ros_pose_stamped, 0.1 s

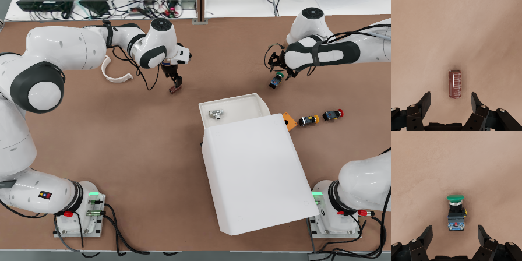R 559 -370 82, -1 0 -100, -59 -81 1, 78. L 533 142 80, 0 1 -100, -78 -63 0, 70. Camera -78 8 1035, 35 2 -94, 0 -100 -2
right_pose: {position: {x: 0.5587, y: -0.3695, z: 0.0819}, orientation: {x: 0.951, y: -0.309, z: -0.007, w: 0.001}}
right_gripper: {position: 0.0782}
left_pose: {position: {x: 0.5329, y: 0.1418, z: 0.0798}, orientation: {x: -0.903, y: 0.431, z: 0.003, w: 0.002}}
left_gripper: {position: 0.0703}

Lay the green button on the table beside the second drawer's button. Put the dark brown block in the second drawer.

right_pose: {position: {x: 0.5574, y: -0.3688, z: 0.0549}, orientation: {x: 0.951, y: -0.310, z: -0.005, w: 0.000}}
right_gripper: {position: 0.0783}
left_pose: {position: {x: 0.5335, y: 0.1364, z: 0.0527}, orientation: {x: -0.904, y: 0.428, z: 0.001, w: 0.002}}
left_gripper: {position: 0.0698}
